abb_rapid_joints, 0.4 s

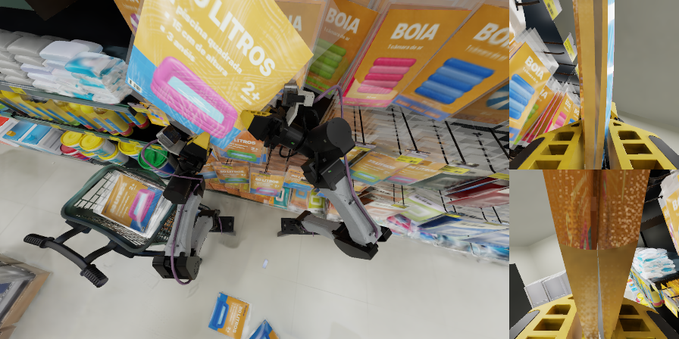R joints 40 67 93 0 -32 38, 171 34 1469, 23 90 37, 93 -9 -37, 15. L joints -1 47 45 73 34 -94, 155 134 1412, 27 -57 78, -93 7 37, 15. Camera -90 7 1731, 43 2 -90, 3 -100 -1
T_ROB_R: MoveAbsJ [40.3,66.7,93.0,0.2,-32.2,38.3], vmax, fine, tool0;
T_ROB_R: g_MoveTo 14.8;
T_ROB_L: MoveAbsJ [-1.1,46.9,44.7,73.0,34.2,-94.1], vmax, fine, tool0;
T_ROB_L: g_MoveTo 15.5;

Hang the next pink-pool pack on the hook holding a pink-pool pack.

T_ROB_R: MoveAbsJ [40.4,66.8,92.8,0.9,-31.7,38.6], vmax, fine, tool0;
T_ROB_R: g_MoveTo 0.0;
T_ROB_L: MoveAbsJ [-1.3,46.8,44.7,73.1,36.0,-93.8], vmax, fine, tool0;
T_ROB_L: g_MoveTo 35.0;
